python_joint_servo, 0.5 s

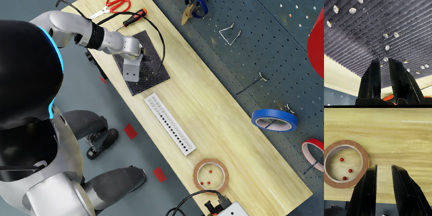R joints -6 -36 -20 9 16 36 33, 264 -324 102, 70 7 -71, 10 -99 -1, 17. L joints -61 43 -80 32 36 3 -50, 300 205 24, 21 21 -95, -76 65 -2, 11. Camera 144 -193 873, 15 23 -96, 85 -53 0
right.servo_j([-0.106, -0.621, -0.348, 0.156, 0.287, 0.632, 0.573])
right.gripper.move(0.017)
left.servo_j([-1.068, 0.758, -1.388, 0.551, 0.630, 0.060, -0.877])
left.gripper.move(0.011)

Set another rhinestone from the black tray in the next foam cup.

left.servo_j([-1.069, 0.761, -1.382, 0.562, 0.637, 0.064, -0.880])
left.gripper.move(0.010)
